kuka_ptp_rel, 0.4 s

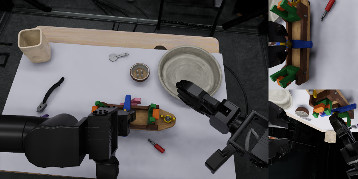R joints -101 -82 133 -139 31 14 -10, 415 -92 203, 62 75 -24, 5 27 96, 26. L joints -70 52 -92 -140 -56 3 -82, 366 67 105, 49 -12 -86, 2 99 -13, 7. Camera 155 21 759, 41 3 -91, 7 -100 0

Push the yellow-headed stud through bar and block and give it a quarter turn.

R: GRIP(25.4)
L: PTP_REL {A1 0.37, A2 -0.32, A3 -0.25, A4 0.42, A5 -0.65, A6 0.10, A7 0.21}
L: GRIP(0.0)
